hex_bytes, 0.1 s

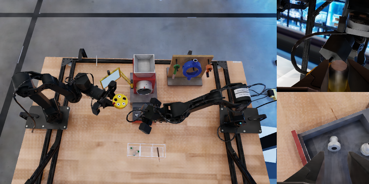R 16 977 324, -63 73 26, 38 0 92, 19. L -92 841 335, 89 0 -46, 45 17 88, 16. Camera 1022, 0 91 43, 100 0 0

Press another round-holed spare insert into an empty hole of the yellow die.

8037FB83D800800800C32800800800800800800FFF
